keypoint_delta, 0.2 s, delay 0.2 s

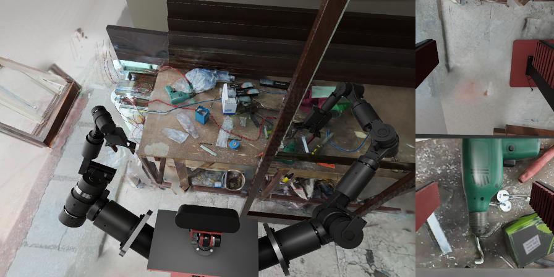R 530 1112 611, -23 95 -21, -94 -15 32, 84. L -421 1123 537, 0 100 -1, 99 0 -11, 85. Camera 1255, 2 87 49, 100 -2 0

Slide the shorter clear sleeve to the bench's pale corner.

R501494502504502499496500502 L505501503501500501501499503
